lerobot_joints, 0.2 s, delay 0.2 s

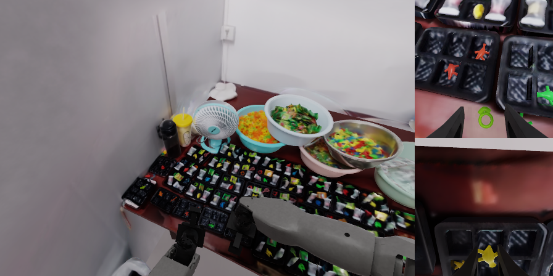R joints -40 -33 80 86 45 10 70, 474 -74 39, 0 -1 -100, 38 92 0, 19. L joints -9 15 -25 -94 20 33 -20, 504 108 34, 71 -7 -70, -17 -98 -7, 40. Torso joints -170. Base. Camera 157 58 873, 72 0 -70, 0 -100 1
{"right_j1.pos": -40.2, "right_j2.pos": -33.5, "right_j3.pos": 79.6, "right_j4.pos": 86.2, "right_j5.pos": 45.4, "right_j6.pos": 10.5, "right_j7.pos": 69.8, "right_grip.pos": 21, "left_j1.pos": -8.9, "left_j2.pos": 15.0, "left_j3.pos": -25.2, "left_j4.pos": -93.5, "left_j5.pos": 19.6, "left_j6.pos": 33.0, "left_j7.pos": -19.8, "left_grip.pos": 44, "t1.pos": -170.0, "forward.pos": 0.0, "left.pos": 0.0, "turn_left.pos": 0.0}

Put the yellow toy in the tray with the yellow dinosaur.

{"right_j1.pos": -40.0, "right_j2.pos": -32.6, "right_j3.pos": 79.6, "right_j4.pos": 83.5, "right_j5.pos": 45.7, "right_j6.pos": 10.5, "right_j7.pos": 68.4, "right_grip.pos": 14, "left_j1.pos": -9.0, "left_j2.pos": 15.3, "left_j3.pos": -25.6, "left_j4.pos": -91.8, "left_j5.pos": 19.4, "left_j6.pos": 31.3, "left_j7.pos": -19.2, "left_grip.pos": 34, "t1.pos": -170.0, "forward.pos": 0.0, "left.pos": 0.0, "turn_left.pos": 0.0}
